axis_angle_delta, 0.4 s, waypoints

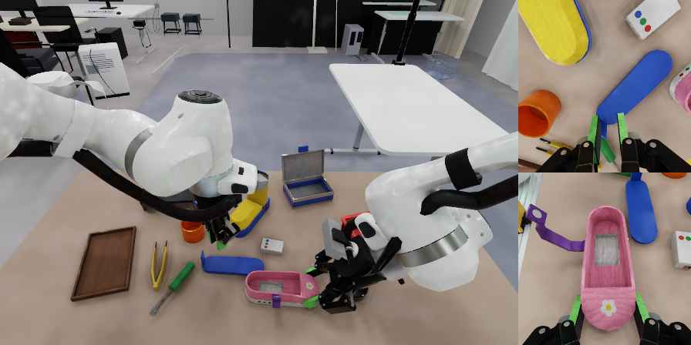R 314 -98 23, 4 72 -70, 100 -5 1, 59. L 403 101 76, 0 0 -100, -72 -70 0, 24. Camera -19 15 599, 79 -1 -61, -1 -100 1

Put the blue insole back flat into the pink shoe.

right position: 0.0 0.0 0.0; gripper: 1.9
left position: -1.0 3.5 -0.3; rotation: 0.00 0.00 1.00 37.2; gripper: 2.4
